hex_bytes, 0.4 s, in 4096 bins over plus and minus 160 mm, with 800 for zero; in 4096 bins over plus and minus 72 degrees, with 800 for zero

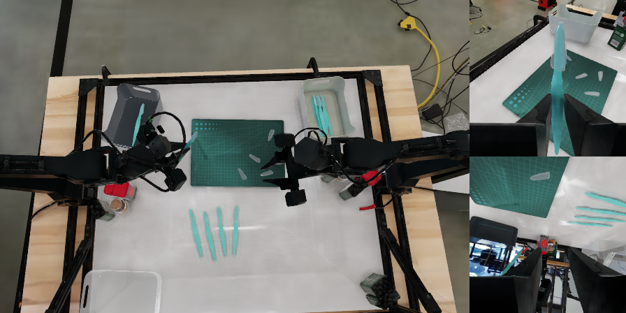R 87 858 184, -76 65 -3, 17 15 -98, 24. L -127 845 249, 70 54 47, 56 -2 -83, 10. Camera 1017, 1 97 26, 100 -1 0

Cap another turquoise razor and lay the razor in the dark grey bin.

9ED7A3948773A967FCB0A70A37374C9B861F656FFF
